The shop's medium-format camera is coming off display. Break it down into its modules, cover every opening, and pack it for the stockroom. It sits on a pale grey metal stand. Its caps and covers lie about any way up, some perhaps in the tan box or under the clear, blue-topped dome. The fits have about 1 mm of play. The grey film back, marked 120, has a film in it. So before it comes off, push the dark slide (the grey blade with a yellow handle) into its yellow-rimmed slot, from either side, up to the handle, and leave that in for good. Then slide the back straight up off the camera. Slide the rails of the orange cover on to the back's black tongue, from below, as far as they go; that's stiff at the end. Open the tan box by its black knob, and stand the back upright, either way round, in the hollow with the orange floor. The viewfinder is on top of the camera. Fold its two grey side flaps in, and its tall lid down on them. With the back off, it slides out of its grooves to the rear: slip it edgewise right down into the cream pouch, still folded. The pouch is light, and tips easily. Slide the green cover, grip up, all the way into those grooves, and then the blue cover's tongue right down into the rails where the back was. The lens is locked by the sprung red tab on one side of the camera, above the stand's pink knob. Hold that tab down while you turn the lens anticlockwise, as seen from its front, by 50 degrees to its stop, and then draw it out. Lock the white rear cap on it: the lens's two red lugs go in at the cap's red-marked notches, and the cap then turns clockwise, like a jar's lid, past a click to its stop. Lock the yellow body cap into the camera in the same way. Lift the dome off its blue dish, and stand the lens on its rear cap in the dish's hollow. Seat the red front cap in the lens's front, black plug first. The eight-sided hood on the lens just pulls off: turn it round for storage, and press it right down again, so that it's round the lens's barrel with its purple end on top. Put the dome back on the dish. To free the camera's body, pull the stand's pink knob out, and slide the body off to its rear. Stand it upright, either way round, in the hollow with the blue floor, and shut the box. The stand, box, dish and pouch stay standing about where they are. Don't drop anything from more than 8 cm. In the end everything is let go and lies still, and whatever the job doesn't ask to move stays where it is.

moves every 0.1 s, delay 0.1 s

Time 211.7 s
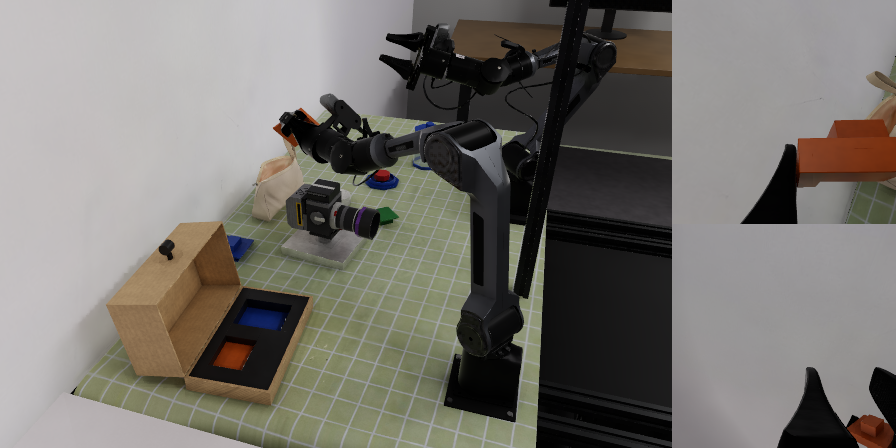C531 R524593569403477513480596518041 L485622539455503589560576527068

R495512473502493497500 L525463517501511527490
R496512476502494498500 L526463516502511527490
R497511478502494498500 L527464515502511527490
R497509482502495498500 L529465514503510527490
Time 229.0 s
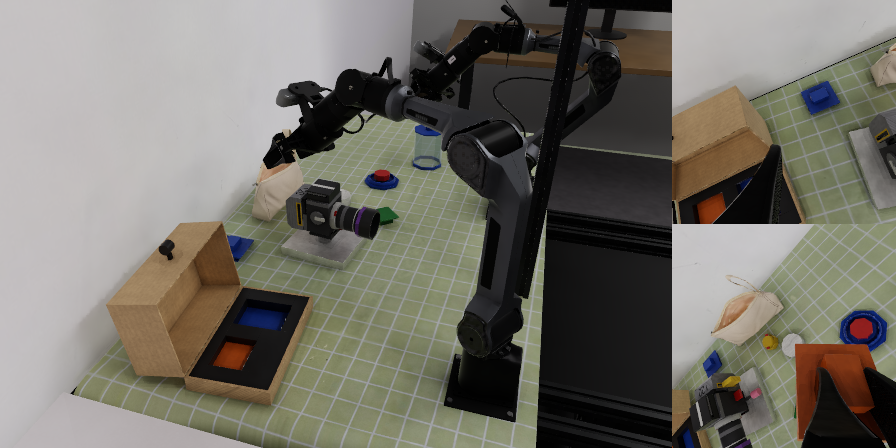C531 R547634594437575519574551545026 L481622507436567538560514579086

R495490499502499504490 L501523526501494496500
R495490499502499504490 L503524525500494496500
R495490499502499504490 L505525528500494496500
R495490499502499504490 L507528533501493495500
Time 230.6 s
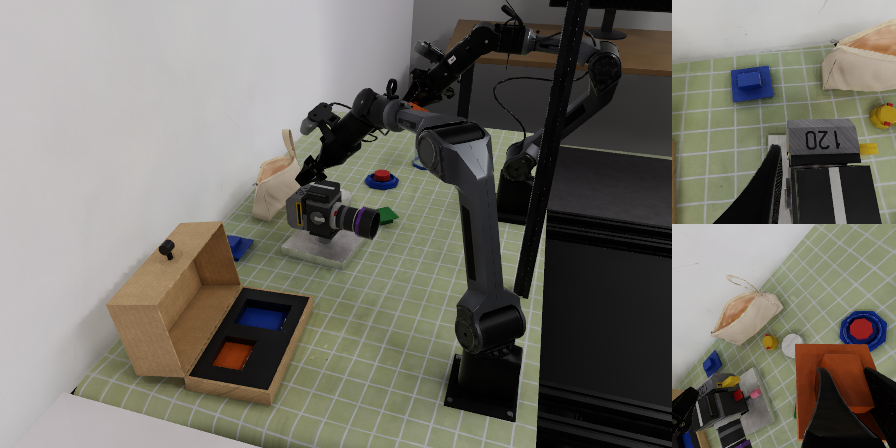C531 R547634593437575519574551545026 L490643537438570536544493589086

R494490499502498504490 L502522495492499499500
R494490499501499504490 L502521495493499499500
R495490499502499504490 L502522495493499499500
R494490499502498504490 L501519494493499499500
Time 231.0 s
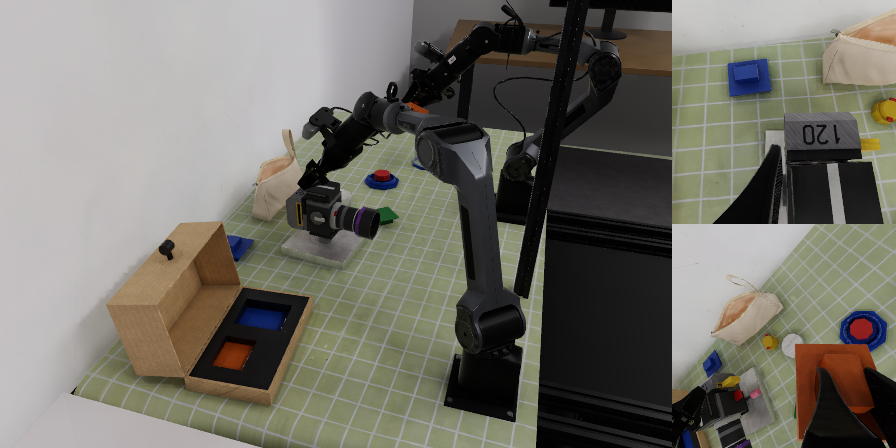C531 R547634593437575519574551545026 L491646538439572534544494590086

R494490499501499504490 L500516494493499500500
R495490499502499504490 L500514494493499500500
R494490498502498504490 L500513494493499500500
R494490499501499504490 L499513494493500500500
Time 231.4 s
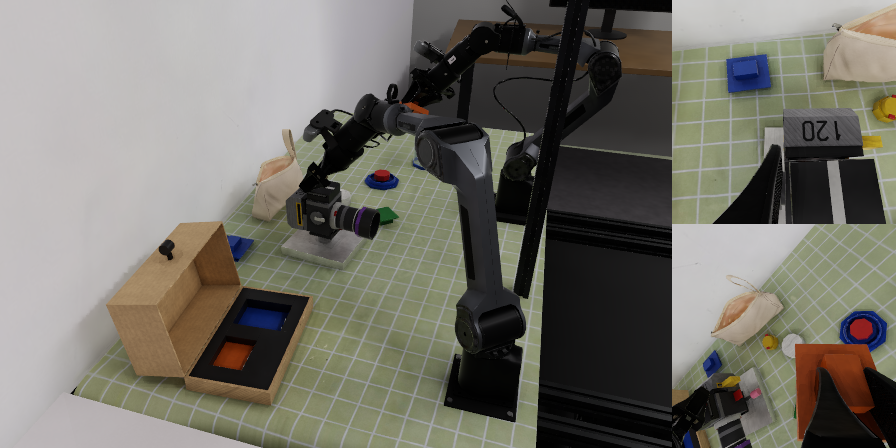C531 R547634593437575519574551545026 L492648538440572534543494590086

R495490499501499504490 L499512494494500501500
R495490499502499504490 L498512494494500501500
R494490498502498504490 L498512494494500501500
R494490499501499504490 L499511494494500500500
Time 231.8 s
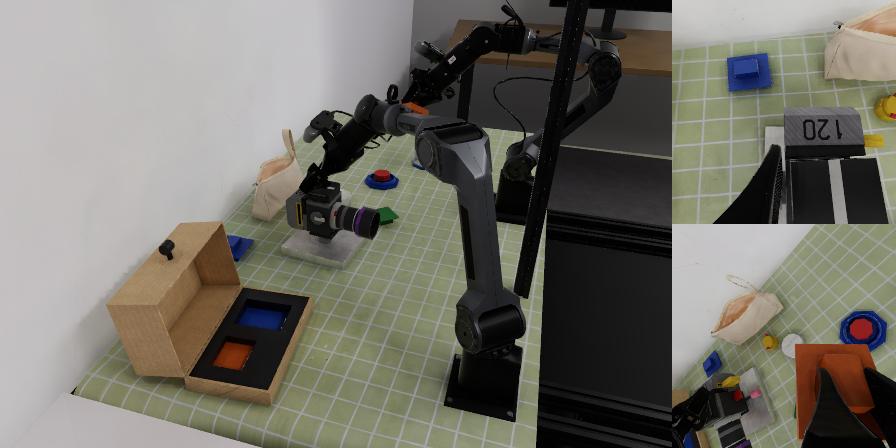C531 R547634593437575519574551545026 L492648538440572533543495590086

R495490499501499504490 L499511494494500500500
R495490499502499504490 L499511494494500500500
R494490498502498504490 L499511494494500500500
R494490499501498504490 L499511494494500500500
R495491499501499504490 L499511494494500500500
R494490498502498504490 L499511495494500500500
R495490499502499504490 L499508495495500501500
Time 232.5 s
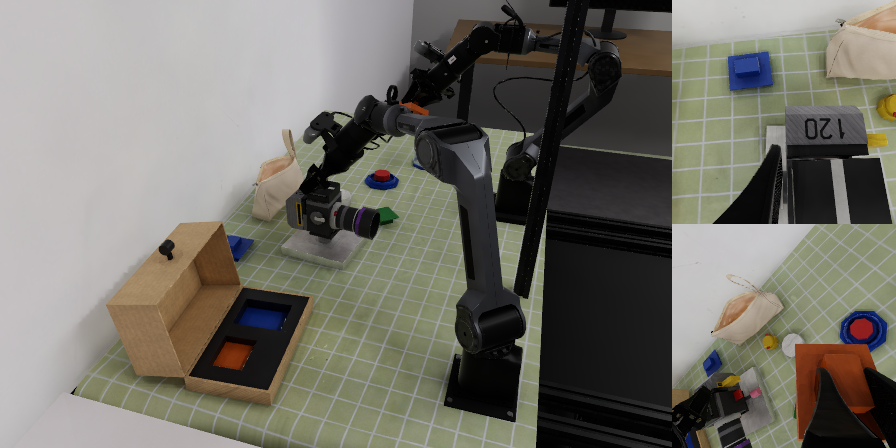C531 R547634593437575519573551545026 L492649538440573532543495590086

R495490499502499504490 L499505497497500501500
R495490500501499504490 L500502498
R495490499501499504490 L500502499
R494490499502499504490 L500502499
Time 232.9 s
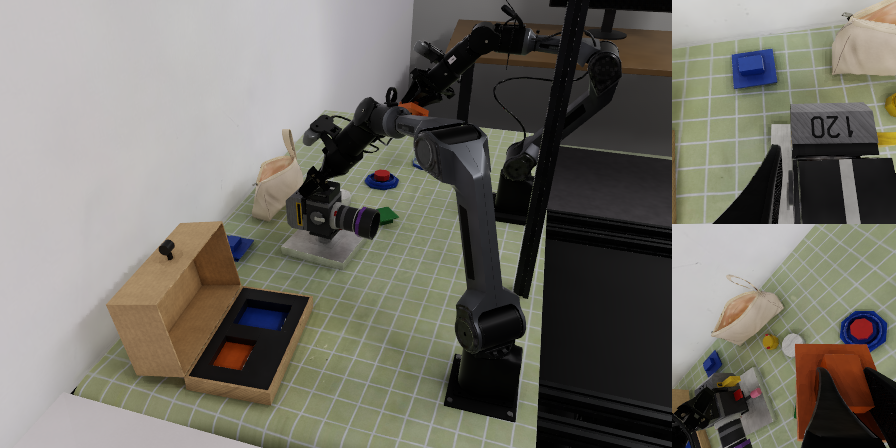C531 R547634593437575519573551545026 L491651537439574530543498590086

R495491499502499504490 L501502499
R495491499502499504490 L500502499
R495491499502499504490 L500502499
R495491499502499503490 L500502499
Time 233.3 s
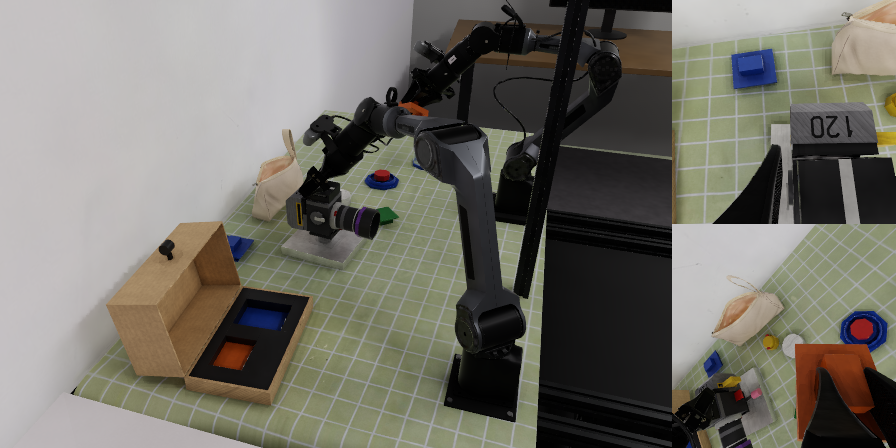C531 R547634593437575519573551545026 L491651537439573530543498590086

R495491499501499503490 L500502498
R495491499501499503490 L494509501
R495491499501499503490 L489514503
R495491498501498503490 L487516504
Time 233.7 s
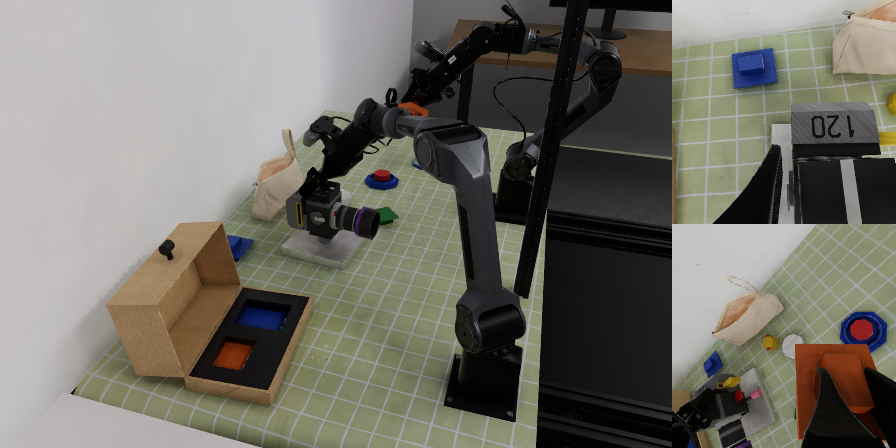C531 R547634593436575519573551545026 L491652537439574529543499590086

R495491498501498503490 L488510505
R495492498501498503490 L488505505
R495492499502499503490 L488503505
R495492499502499503490 L489503505
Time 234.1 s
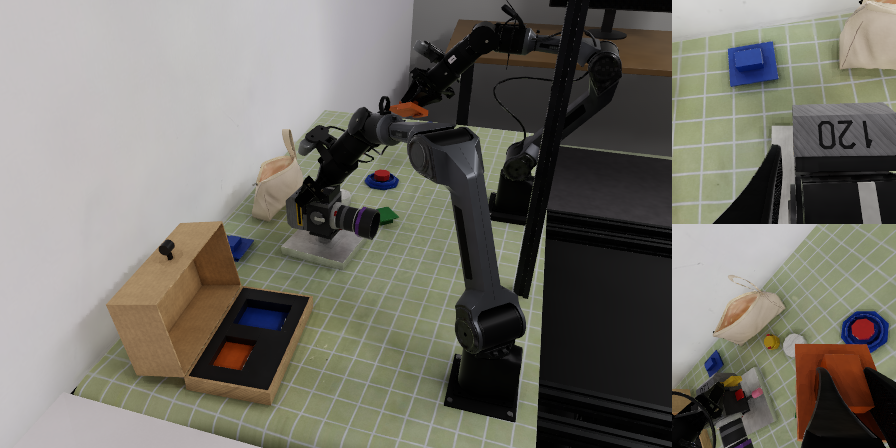C531 R547634593436575519573551545026 L489657538440575528543500590086

R495492499501499503490 L489503504
R495492499501499503490 L491501504
R495492499501499503490 L491501504
R495492499501498503490 L491501504
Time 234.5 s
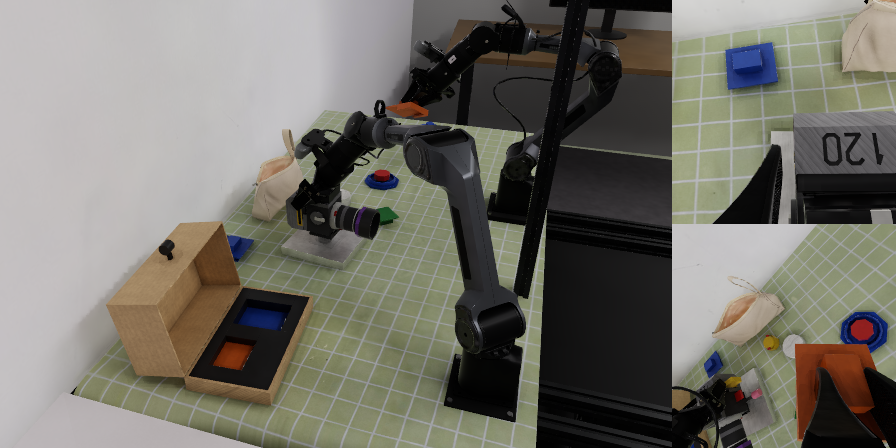C531 R547634593436575519573551545026 L487659539440575528543500591086

R495492499501498503490 L491501504
R495492499502498503490 L493499503
R495492499502499503490 L494498502
R495492499501499503490 L495496502
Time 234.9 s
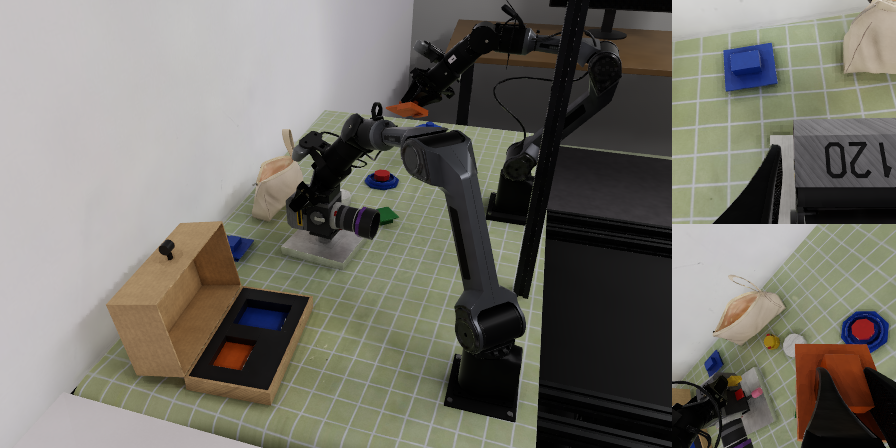C531 R547634593436575519573551545026 L486661539440575528542500591086

R495492500501499503490 L495496502
R495492499502499503490 L496496502
R495492499502499503490 L496496502
R495492499501499503490 L496497502
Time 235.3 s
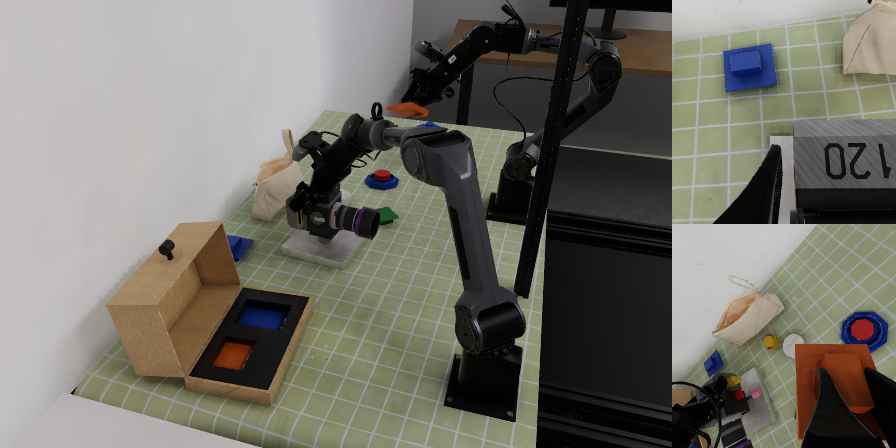C531 R547634593436575519573551545026 L486661539440575528543500591086

R495492499501499503490 L496497502
R495492499501499503490 L496496502
R495492498501498503490 L496497502
R495492498501498503490 L496496502
R495492498501498503490 L496497502
R495492499502499503490 L496497502
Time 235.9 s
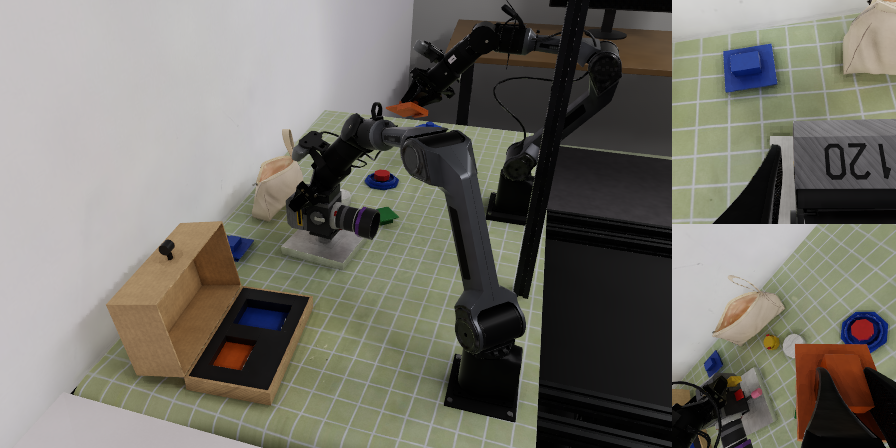C531 R547634593436575519573551545026 L486661539440575528543500590086

R495492499502499503490 L496497501
R495492500501499503490 L496496502
R495492499501499503490 L496497501
R495492499501499503490 L496497501
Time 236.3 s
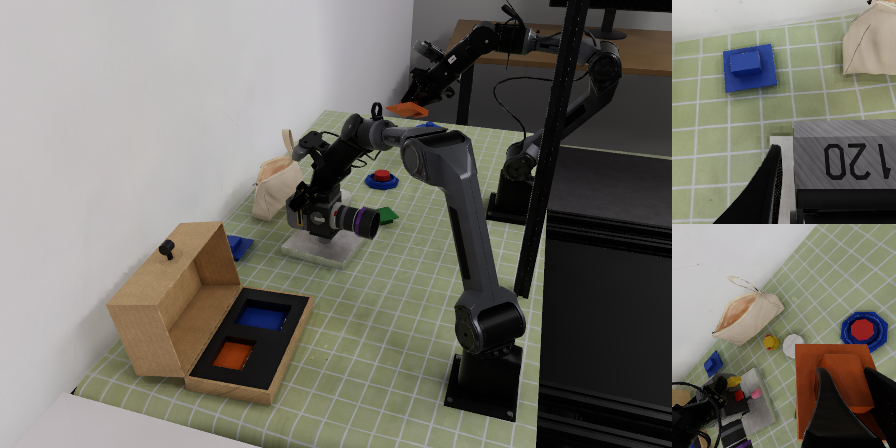C531 R547634593436575519573551545026 L486661539440575528543500590086

R495492499501499503490 L496497501
R495492499501499503490 L496497501
R495492499501499503490 L496497501
R495492499502499503490 L497497501
R495492499502499503490 L498498501
R496492500501499503490 L499498501
R496492500501499503490
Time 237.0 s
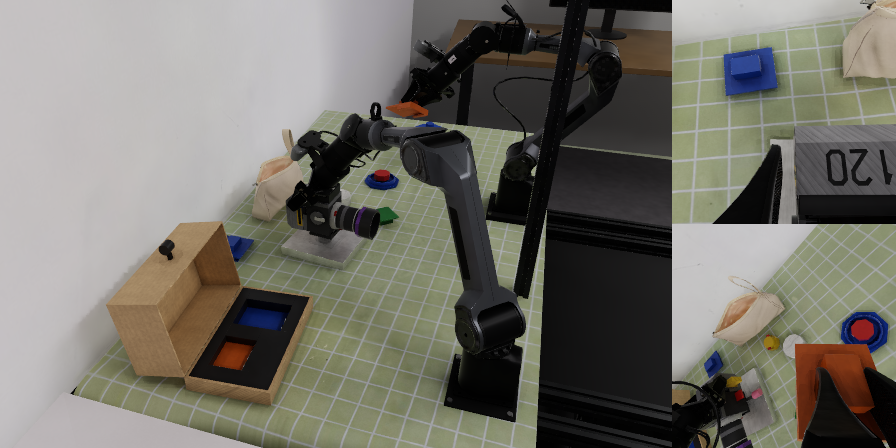C531 R547633593436575519573551545026 L485660540439574529543500590086

R496493499501499503490
R496493500501499503490
R496493500501499503490 L499499501501500499460
R496493500501499503490 L499499500500500499460
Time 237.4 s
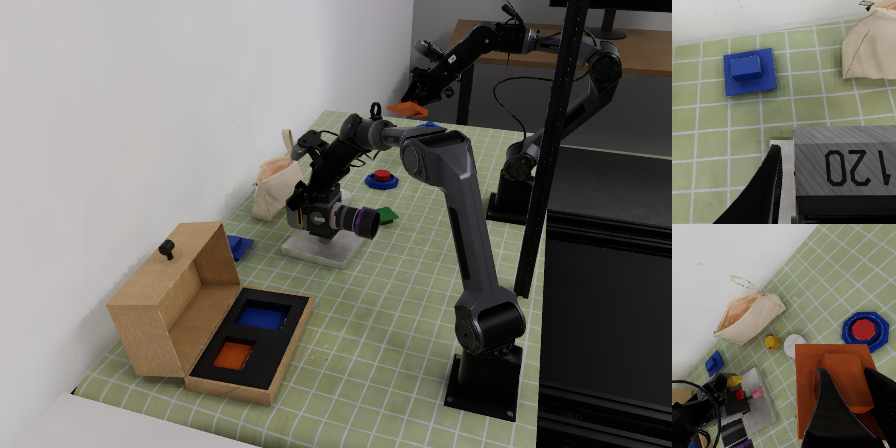C531 R547633593436575519573551545026 L485660540439574529543499590079

R496493500501499503490 L500500500500500499460
R496493500502499503490 L501500500500500499460
R496493500502499503490 L501500500501499499460
R496493500501499503490 L501500500501499499460
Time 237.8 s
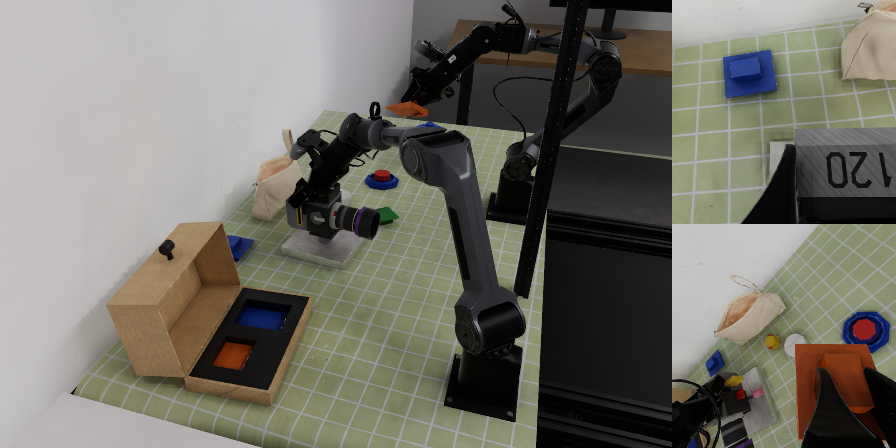C531 R547633593436574519573551546026 L484660540440574530543500590068

R496494500
R497494500
R497494500
R497494500
R497494500
R496494500
R497494500
R497494500
R497494500
R497494500
R497494500
R497494500
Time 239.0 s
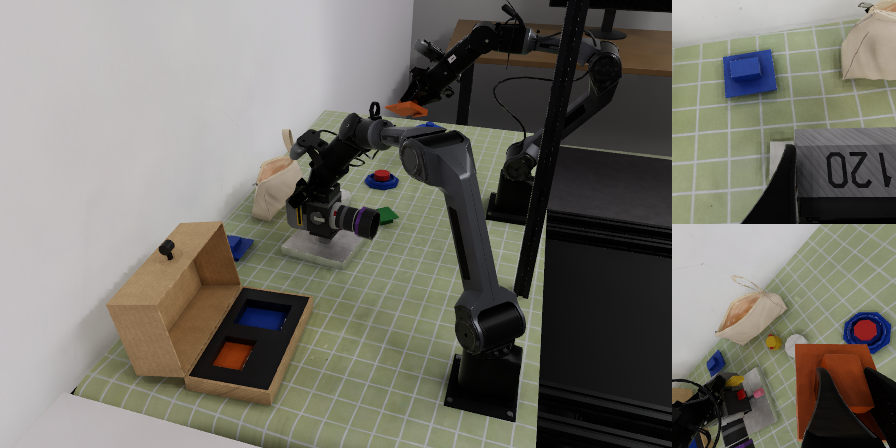C531 R546633593435574518572552546026 L484660540440574530543499590068

R498495500
R498497500
R499498500
R499498500
